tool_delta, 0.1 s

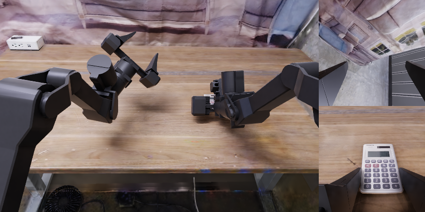R 203 480 581, -2 58 82, 100 1 2, 52. L -37 285 615, 49 -35 80, -73 -66 16, 86. Camera 495, 2 65 76, 100 -3 0

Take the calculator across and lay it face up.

R496500502500500498490 L500500500500500500499
